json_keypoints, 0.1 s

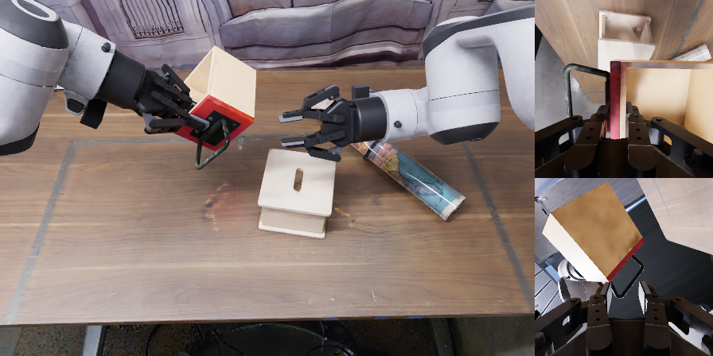R 530 -48 292, -11 99 -3, -52 -8 -85, 33. L 541 108 318, 0 -78 -62, 100 -5 6, 15. Camera 88 8 792, 57 -2 -82, -3 -100 0
{"right": {"points": [543.2, -166.8, 296.1, 543.6, -45.4, 315.1, 516.2, -49.8, 269.9]}, "left": {"points": [541.2, 201.7, 392.8, 558.5, 107.1, 318.8, 523.7, 108.8, 316.8]}}

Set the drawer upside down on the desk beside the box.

{"right": {"points": [550.9, -144.8, 292.6, 538.8, -34.3, 345.2, 515.2, -27.2, 297.9]}, "left": {"points": [496.0, 206.3, 392.1, 535.8, 109.8, 332.0, 516.6, 104.4, 331.3]}}
